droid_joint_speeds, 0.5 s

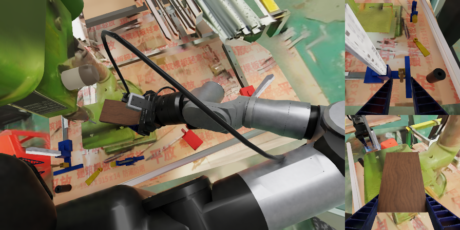R joints -10 -89 26 -136 76 -20 53, 311 -111 261, 36 79 -50, 90 -44 -4, 80. L joints -36 79 -64 -61 -28 -76 40, 281 343 122, -4 -77 -63, -100 6 0, 36. Camera 74 -247 843, 31 1 -95, -31 -94 -11

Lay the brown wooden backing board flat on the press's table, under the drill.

[-0.70, 0.39, 0.27, 0.21, 0.04, -0.66, -0.02, 0.61, 0.00, 0.00, 0.00, 0.00, 0.00, 0.00, 0.00, 0.64]
